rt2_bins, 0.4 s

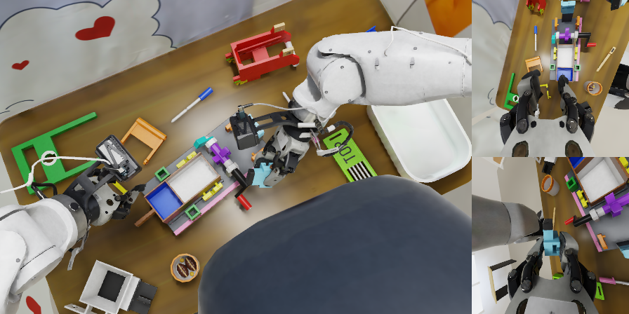R 286 -89 184, -39 66 -65, 78 -14 -61, 26. L 377 143 242, 29 -59 -76, -94 -30 -12, 33. Camera 179 25 1030, 20 -9 -98, -42 -91 0

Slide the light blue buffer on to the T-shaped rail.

0 139 153 155 153 157 131 255 121 110 135 130 112 91 175
